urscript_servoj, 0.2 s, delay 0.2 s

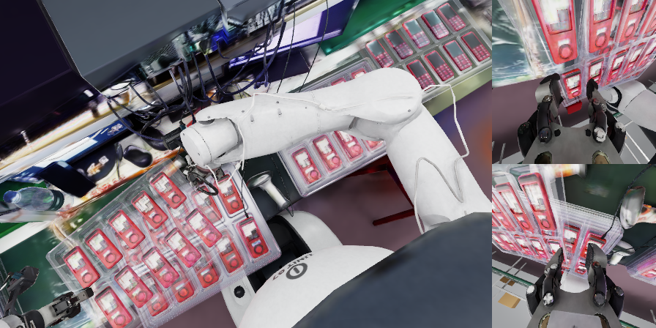R joints 0 -77 -6 -82 35 55 51, 384 72 97, -5 28 -96, 14 -95 -29, 43. L joints 14 4 3 -89 -24 -14 -68, 274 486 90, 1 -39 -92, 5 -92 39, 46. Camera 235 25 849, 16 -10 -98, -51 -86 0
servoj([0.0079, -1.3515, -0.1110, -1.4376, 0.6049, 0.9533, 0.8901]) # right
rq_move(163) # right
servoj([0.2494, 0.0783, 0.0511, -1.5608, -0.4210, -0.2412, -1.1934]) # left
rq_move(158) # left

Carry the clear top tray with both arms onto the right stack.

servoj([-0.0350, -1.4513, -0.1155, -1.3760, 0.5787, 0.9663, 0.8214]) # right
rq_move(165) # right
servoj([0.2821, 0.1284, 0.0998, -1.5349, -0.4697, -0.2815, -1.1260]) # left
rq_move(160) # left
